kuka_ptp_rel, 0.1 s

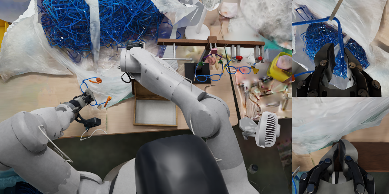R joints -155 111 135 -47 70 50 56, 508 99 150, 26 0 -97, -1 -100 0, 0. L joints -63 -66 113 -131 104 32 -19, 408 307 149, 69 -32 -65, -13 83 -55, 16. Camera 45 54 1144, 34 0 -94, 2 -100 0

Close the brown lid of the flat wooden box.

R: PTP_REL {A1 1.81, A2 -1.58, A3 2.17, A4 -4.59, A5 1.73, A6 2.14, A7 -2.93}
L: GRIP(0.0)
